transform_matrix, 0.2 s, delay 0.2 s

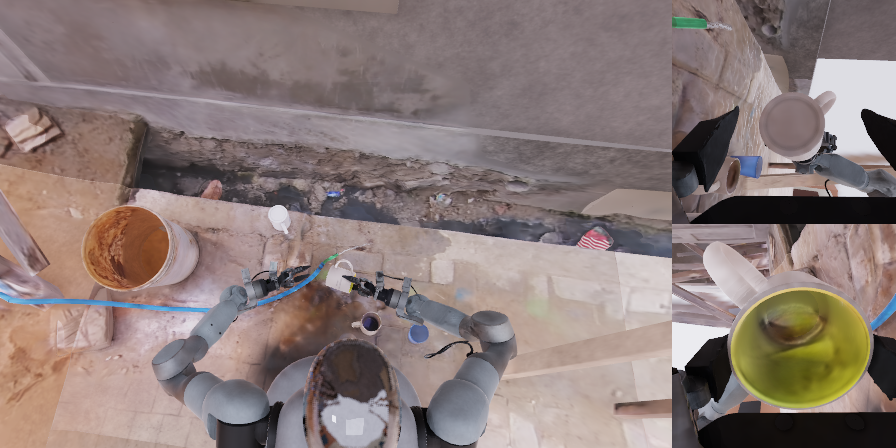R 440 5 242, 34 94 -8, -5 -6 -100, 81. L 470 141 250, 42 -90 -14, 7 -13 99, 91. Camera 75 22 1609, 40 1 -92, 3 -100 0
right matrix: 0.937 -0.054 0.345 0.440 -0.348 -0.061 0.936 0.005 -0.029 -0.997 -0.076 0.242; gripper: 0.081
left matrix: 0.907 0.066 0.415 0.470 0.421 -0.126 -0.898 0.141 -0.007 0.990 -0.142 0.250; gripper: 0.091

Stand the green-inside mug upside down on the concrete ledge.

right matrix: 0.925 -0.071 0.373 0.447 -0.373 0.006 0.928 0.025 -0.068 -0.997 -0.021 0.253; gripper: 0.039
left matrix: 0.915 0.070 0.398 0.455 0.402 -0.073 -0.913 0.130 -0.035 0.995 -0.095 0.255; gripper: 0.092
